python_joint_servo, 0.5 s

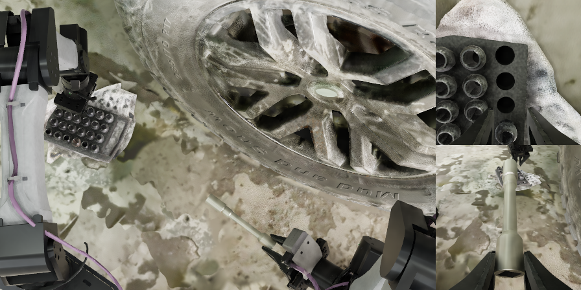R joints 8 151 37 54 -67 -59, 250 -38 220, 6 94 -33, 100 -6 1, 21. L joints 38 170 99 -13 -13 -65, 327 536 61, -5 25 -97, 97 23 1, 25. Camera 68 -33 1138, 30 19 -93, 54 -84 0
right.servo_j([0.144, 2.634, 0.643, 0.945, -1.175, -1.024])
right.gripper.move(0.021)
left.servo_j([0.671, 2.965, 1.733, -0.220, -0.228, -1.127])
left.gripper.move(0.025)

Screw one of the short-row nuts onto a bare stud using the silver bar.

right.gripper.move(0.000)
left.servo_j([0.650, 3.018, 1.770, -0.212, -0.226, -1.147])
